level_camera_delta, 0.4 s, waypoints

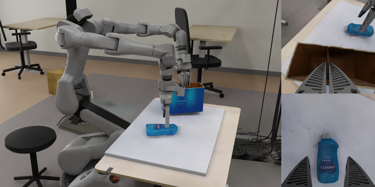R 138 741 1600, 0 100 0, 3 0 -100, 118. L 285 657 1896, 10 89 -44, -98 1 -22, 4. Camera 822, 0 34 94, 100 0 0

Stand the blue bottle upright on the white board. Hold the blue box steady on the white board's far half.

R501509500500500500502 L500500500500500500498
